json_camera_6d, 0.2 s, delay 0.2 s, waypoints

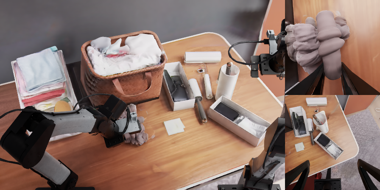R 402 -71 1137, -1 24 97, 100 0 1, 98. L -85 151 1289, 25 31 92, 31 87 -38, 34. Camera 1116, 0 -67 -74
{"right": {"position": [0.402, -0.071, 1.137], "rotation": [-0.002, -0.970, 0.242, 1.000, 0.000, 0.008], "gripper": 0.098}, "left": {"position": [-0.085, 0.151, 1.289], "rotation": [0.917, -0.380, -0.121, 0.310, 0.871, -0.382], "gripper": 0.034}}

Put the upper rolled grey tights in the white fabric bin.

{"right": {"position": [0.402, -0.071, 1.137], "rotation": [-0.002, -0.970, 0.242, 1.000, 0.000, 0.008], "gripper": 0.098}, "left": {"position": [-0.084, 0.150, 1.288], "rotation": [0.917, -0.380, -0.122, 0.309, 0.870, -0.385], "gripper": 0.025}}
